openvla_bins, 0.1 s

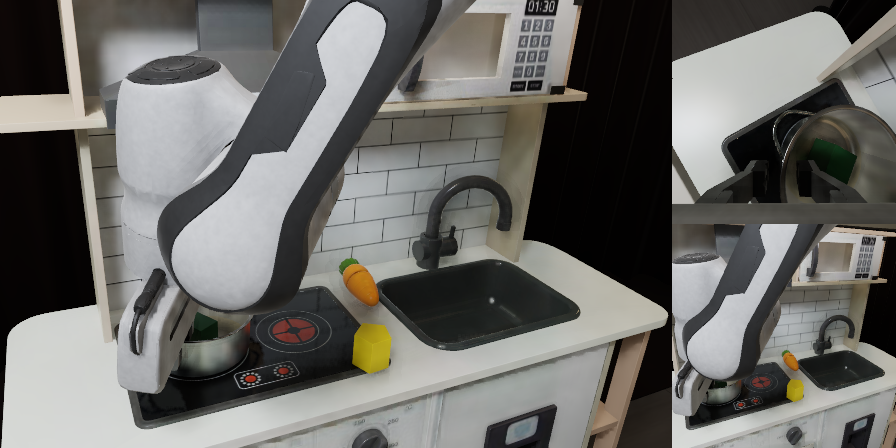R -158 119 597, -14 83 55, 9 -54 84, 24. Camera 399, 5 -92 -39

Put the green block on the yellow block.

129 126 127 127 129 129 78
